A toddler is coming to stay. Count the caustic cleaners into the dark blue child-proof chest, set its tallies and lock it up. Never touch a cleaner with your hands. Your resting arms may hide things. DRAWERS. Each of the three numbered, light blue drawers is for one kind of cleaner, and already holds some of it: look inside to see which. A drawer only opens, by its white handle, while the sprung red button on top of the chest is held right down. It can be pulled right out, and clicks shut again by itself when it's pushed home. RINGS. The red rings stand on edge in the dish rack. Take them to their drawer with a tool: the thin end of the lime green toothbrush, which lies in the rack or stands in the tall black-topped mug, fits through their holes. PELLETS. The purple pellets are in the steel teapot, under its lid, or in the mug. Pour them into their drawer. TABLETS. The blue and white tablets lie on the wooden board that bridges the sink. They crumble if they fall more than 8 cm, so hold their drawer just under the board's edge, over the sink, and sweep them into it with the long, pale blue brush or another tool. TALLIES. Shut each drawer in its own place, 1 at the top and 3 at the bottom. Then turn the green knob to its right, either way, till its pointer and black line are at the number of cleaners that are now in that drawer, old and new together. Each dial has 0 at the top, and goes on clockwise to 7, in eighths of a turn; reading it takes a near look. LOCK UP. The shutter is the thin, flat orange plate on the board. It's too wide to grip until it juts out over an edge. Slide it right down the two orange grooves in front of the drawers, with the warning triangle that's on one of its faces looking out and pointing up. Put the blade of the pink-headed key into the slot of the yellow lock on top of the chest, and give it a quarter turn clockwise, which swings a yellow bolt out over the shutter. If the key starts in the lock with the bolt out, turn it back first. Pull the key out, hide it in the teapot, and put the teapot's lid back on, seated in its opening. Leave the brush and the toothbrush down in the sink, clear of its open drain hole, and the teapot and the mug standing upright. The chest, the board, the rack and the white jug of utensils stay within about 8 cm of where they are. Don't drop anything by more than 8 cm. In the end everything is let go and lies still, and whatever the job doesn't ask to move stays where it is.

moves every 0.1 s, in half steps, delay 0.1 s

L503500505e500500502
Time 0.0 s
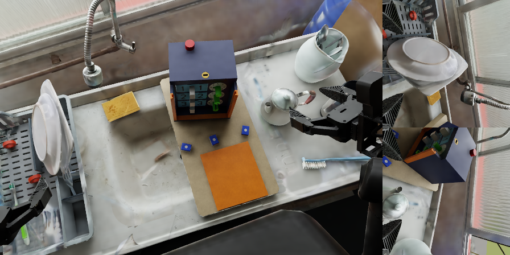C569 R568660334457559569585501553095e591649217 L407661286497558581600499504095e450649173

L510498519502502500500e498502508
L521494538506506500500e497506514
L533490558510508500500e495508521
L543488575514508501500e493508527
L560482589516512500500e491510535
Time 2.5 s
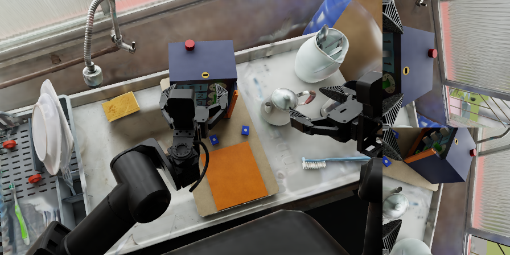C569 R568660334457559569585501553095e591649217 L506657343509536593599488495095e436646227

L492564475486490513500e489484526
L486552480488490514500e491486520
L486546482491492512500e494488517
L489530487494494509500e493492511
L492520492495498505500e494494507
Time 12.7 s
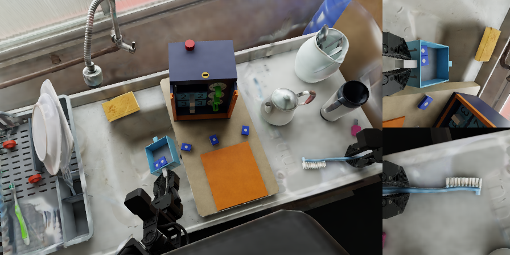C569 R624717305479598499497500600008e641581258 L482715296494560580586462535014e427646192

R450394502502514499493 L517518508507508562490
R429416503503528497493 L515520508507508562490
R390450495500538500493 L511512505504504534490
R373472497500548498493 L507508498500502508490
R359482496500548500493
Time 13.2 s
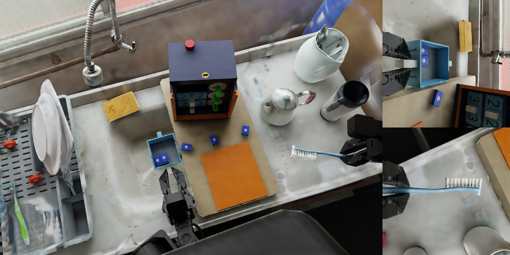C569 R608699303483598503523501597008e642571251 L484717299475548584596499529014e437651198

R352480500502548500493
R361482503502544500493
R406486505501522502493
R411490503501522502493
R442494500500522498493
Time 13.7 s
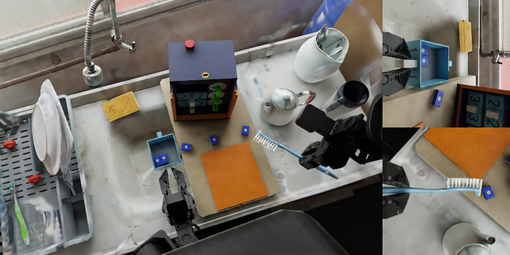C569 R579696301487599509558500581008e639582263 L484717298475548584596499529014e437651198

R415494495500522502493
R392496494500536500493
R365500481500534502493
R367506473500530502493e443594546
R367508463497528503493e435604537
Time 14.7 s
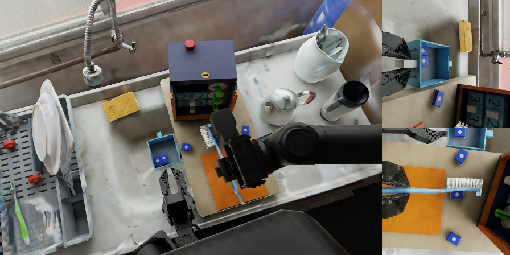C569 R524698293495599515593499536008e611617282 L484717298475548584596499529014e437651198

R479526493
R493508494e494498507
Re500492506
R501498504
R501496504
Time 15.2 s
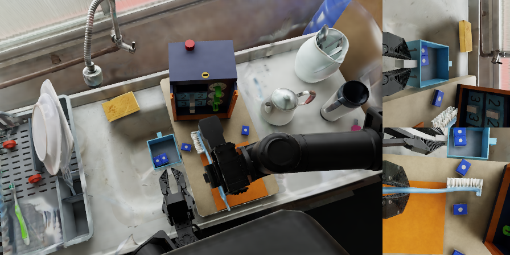C569 R518702291495599514594500533008e605622283 L484717298475548584596499529014e437651198

R501496504
R500498502
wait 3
R500518502
R497536503
R477528492
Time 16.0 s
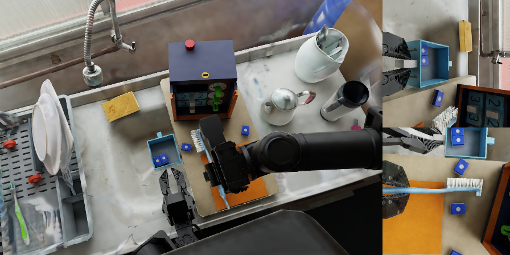C569 R518704292495599515594500533008e604623283 L484717298475548584596499529014e437651198

R453512480
R438502476
R440502477e444512519
R463500485e465502516
R486498499
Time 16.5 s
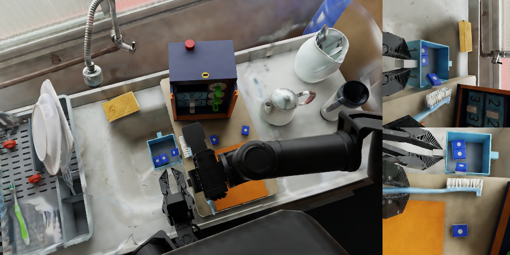C569 R508706288495599514594500533008e595627285 L484717298475548584596499529014e437651198

hold
hold
hold
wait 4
R531472508 L499496496495496472490
R564444518 L496490491491494444490
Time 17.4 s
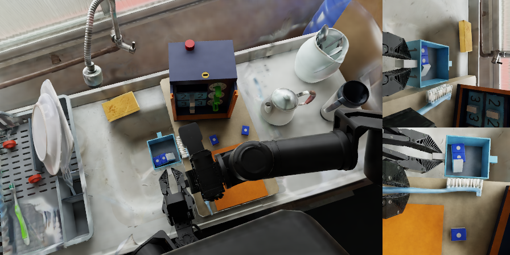C569 R508705288495599514594500533008e596626285 L485717298477550584596496529014e436650197

R590458535 L488480491491492438490
R598486537 L488482489491492438490
R605500532 L493486496497496464490
R605500532e580434477 L494492499500498492490
R586508526 L505502505504502526490
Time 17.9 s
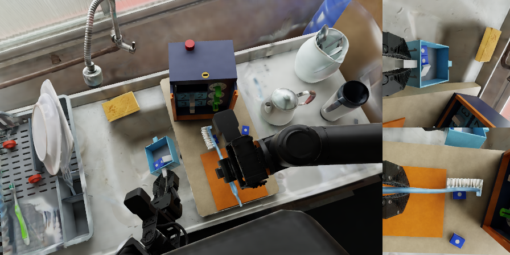C569 R529699294494599514594501534008e613614283 L483715296497561579584459535014e427646192

R567516521 L506508510509504554490
R535530509 L517512513510508560490
R518544502 L514516512510508560490
R483530487 L510510509506504534490
R457512481 L508506502500502506490
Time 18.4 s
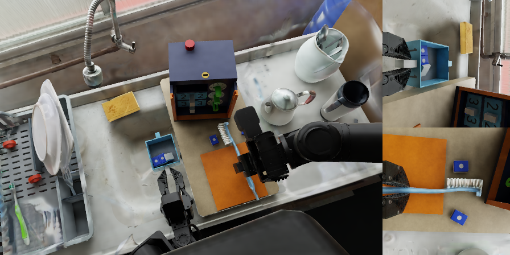C569 R539705298495599515594499533008e620609280 L484717298475548584596498529014e436651197

R441502479
R444502478
R444502478 L501498502
R444502478 L501498502
R444502478
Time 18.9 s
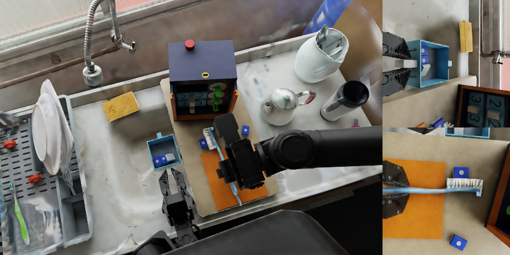C569 R526706294495599515594499533008e611617283 L484718298475548584596500529014e437651198

R444500478
R444500478
R442502477
R444502478
R443502480
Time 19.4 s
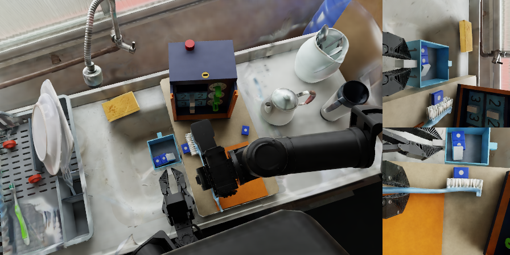C569 R512706290495599515594499533008e599623286 L484717298475548584596499529014e437651198

R466500487e468502513
R487500493e489494512
hold
hold
hold
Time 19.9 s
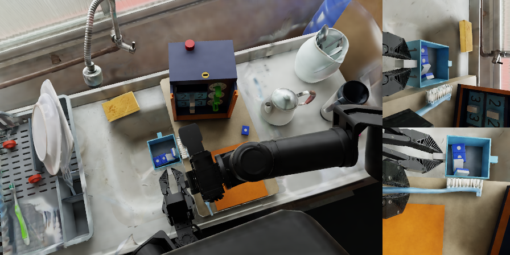C569 R507706288495599515594500533008e595624287 L484717298475548584596499529014e437651198

R531472510
R564444518
R596460538
R609486542
R620500540
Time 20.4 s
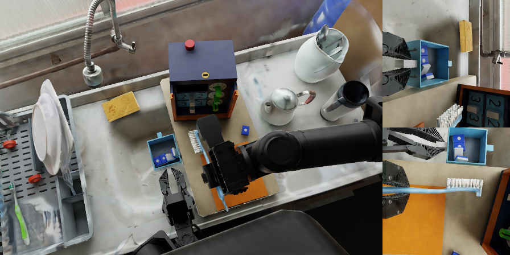C569 R520699291494599514594501534008e606617286 L484717298475548584596499529014e437651198

R618500540
R620498540
R619498542
R619498542 L503500488
R619498542 L507500479
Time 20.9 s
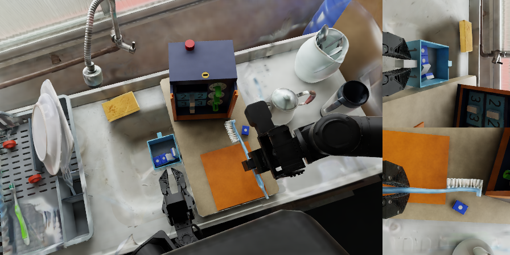C569 R547699299493599514594502534008e626601278 L484717298475547584596499529014e437651198

R595508534 L510502467
R570516526 L513504466
R535532509 L508504477
R518544500 L505504489
R481530487 L501502494
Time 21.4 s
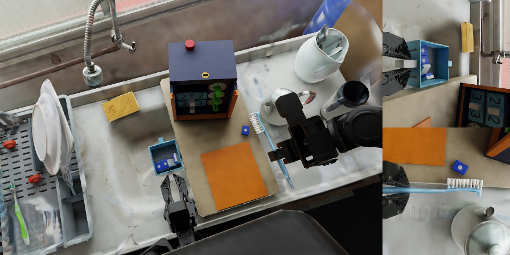C569 R564704306495599515594500533008e633593272 L486717294475547584596499529014e437651196

R453510482 L501502494
R437502478 L501502494
R437502478 L501502494
R439502479 L503502497
R439502479e473544510
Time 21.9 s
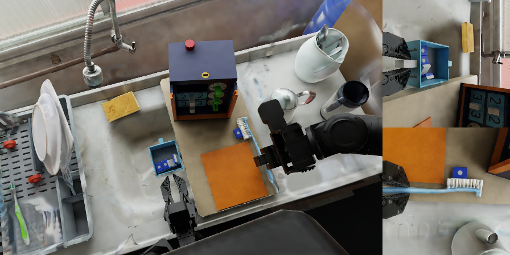C569 R553706303496599515595499533008e627601276 L486717293475548584596499529014e437651195

R437502478e471548509
R436504474
R439504479
R438502483
R438502483
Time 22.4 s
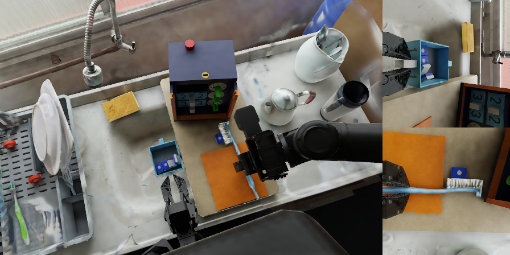C569 R538706299495599515594499533008e619611280 L486717293475548584596499529014e437651195

R439502481
R440502483
R438500483 Le506502491
R438500483 Le506502491
R438500485
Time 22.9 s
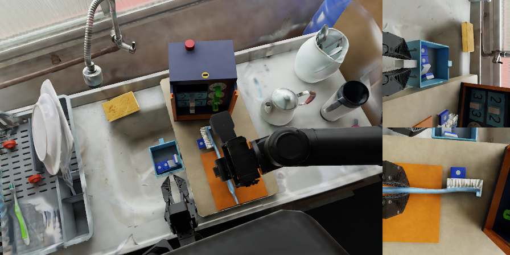C569 R524706295495599515594499533008e609619283 L486717293475548584596499529014e437651195

R438500485
R438500485
R438500485
R438500485
R461500490e465502516
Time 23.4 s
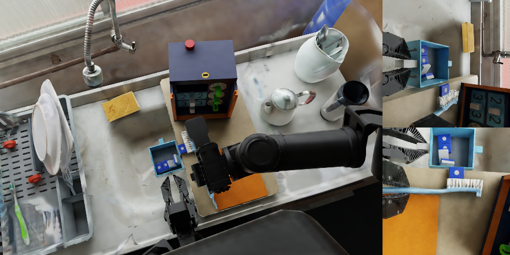C569 R509706292495599515594500533008e597625286 L486717293475548584596499529014e438651194

R487500495e488492514
R501498504
hold
hold
hold
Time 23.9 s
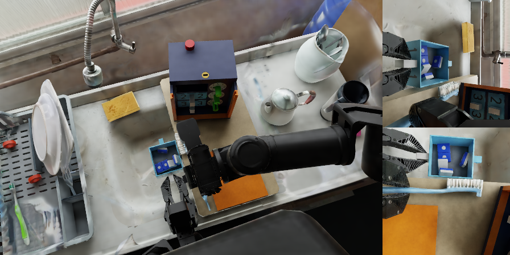C569 R505706291495599515594500533008e593625288 L486717293475548584596499529014e436650194

hold
R508474508500500502493 L460464488504500491490
R514446518499502504493 L419426476507502479490
R480460530502504509493 L389422466505512487490
R445488532501506513493 L389428464502524499490
R428500525501506515493e458496520 L382436460500530508490
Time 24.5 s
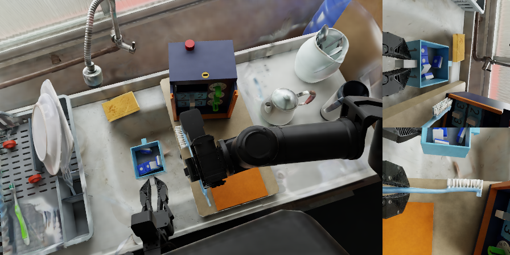C569 R504700294491599514595504531008e594623289 L471705288486547587597489521014e417637187

R426500525501506513493e455494522 L380436462499534514490
R430500526501504511493 L377438463498534516490
R426500523499504514493 L377436465501534515490
R426500523499506514493 L424464481501520511490
R428500525499506512493 L468490496500504506490
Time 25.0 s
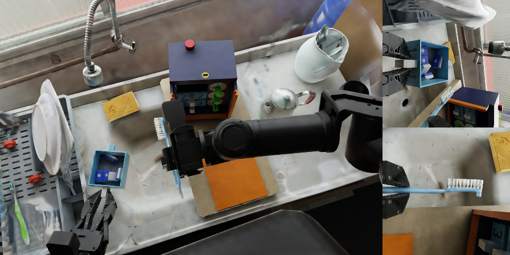C569 R486700300480597514595516526008e584623292 L443690278508547588600499491014e392602182

R431512520499504512493
R437524519500504510493 L496500501
R463554509500502506493 L496500501
R480580499 L496500501
R494600490
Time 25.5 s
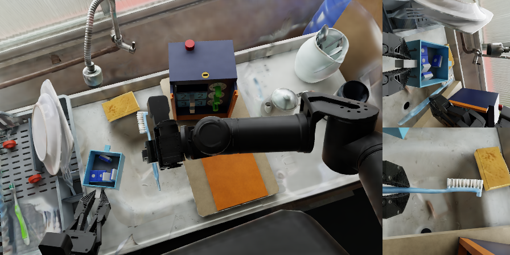C569 R472708306471595515594525523008e574626291 L441689278509547588600500490014e391599182

R494602490
R495602488
R497600489e460536461
R497584489e464532464
R498572485
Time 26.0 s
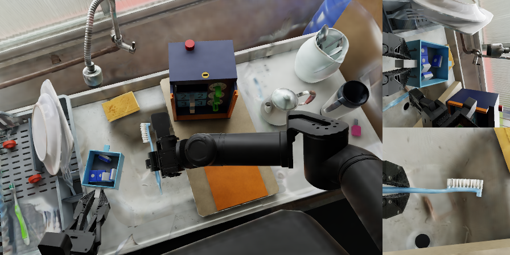C569 R471732306472595516594524524008e566633285 L441689278509547588600500490014e391599182

R496554491
R500544494
R501524496
R508516494
R500500500500500500493
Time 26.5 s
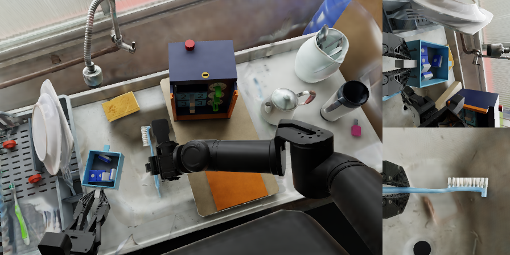C569 R469741305471594515594525523008e561635282 L441689278509547588600500490014e391598182

R500500500
R500492500
R506496501
R500496500
hold
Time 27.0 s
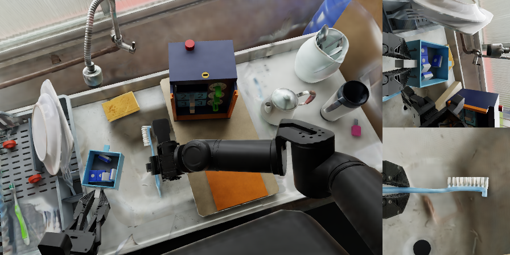C569 R469740305470594515594526523008e561635282 L441689278509547588600500490014e391598182

hold
R500498500500500498519
R500498500500500498519
R500446500500500500515
R504394501500500500506
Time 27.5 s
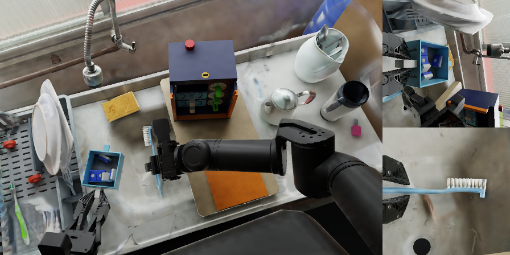C569 R470739305472595515594525523022e563635283 L441689278509547588600500490014e391598182

R507370512
R511370513
R515374514501498502500e548484514
R519378515503494503500e545484511
R544394521508484502500
